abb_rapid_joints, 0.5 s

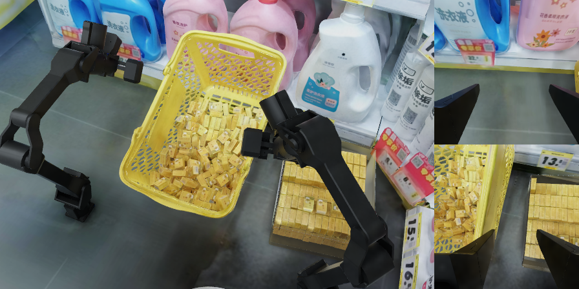R joints 53 73 96 -82 14 35, 192 -162 312, 49 25 -84, 28 -95 -12, 51. L joints 1 70 73 -44 0 0, 352 357 277, 76 1 -65, 2 -100 0, 86. Camera -406 -253 1064, 58 24 -78, 38 -92 0
T_ROB_R: MoveAbsJ [52.7,73.2,96.3,-82.5,13.6,34.6], vmax, fine, tool0;
T_ROB_R: g_MoveTo 50.6;
T_ROB_L: MoveAbsJ [1.1,69.7,73.1,-43.8,0.2,0.2], vmax, fine, tool0;
T_ROB_L: g_MoveTo 86.0;

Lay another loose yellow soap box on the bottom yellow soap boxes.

T_ROB_R: MoveAbsJ [63.5,88.0,109.8,-78.1,18.9,-11.1], vmax, fine, tool0;
T_ROB_R: g_MoveTo 51.5;
